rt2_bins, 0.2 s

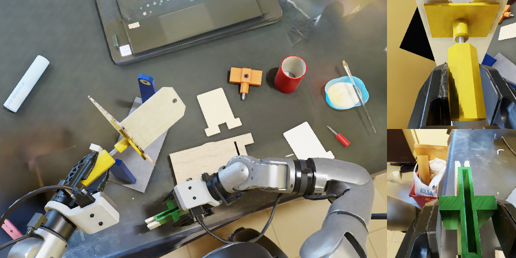R 208 21 95, 7 85 -51, 100 -9 -2, 44. L 307 89 294, 56 -78 -29, -64 -19 -74, 26. Camera 96 35 979, 26 -15 -95, -49 -87 0

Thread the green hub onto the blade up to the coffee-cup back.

0 128 128 129 128 128 128 255 128 128 128 128 128 128 255
